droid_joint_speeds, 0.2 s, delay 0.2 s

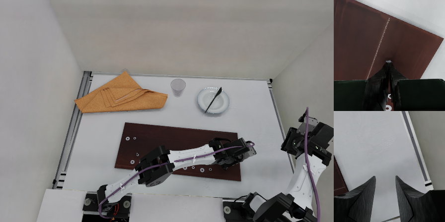R joints -38 66 57 -42 -13 -14, 248 -459 169, 61 -20 -77, -33 -95 -1, 31. L joints -69 139 118 -37 -1 0, 203 -231 39, 19 -50 -84, -94 -35 0, 3. Camera -102 37 995, 51 3 -86, 5 -100 0

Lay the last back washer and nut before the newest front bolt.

[0.00, 0.00, 0.00, 0.00, 0.00, 0.00, 0.66, 0.00, 0.00, 0.00, 0.00, 0.00, 0.00, 0.66]
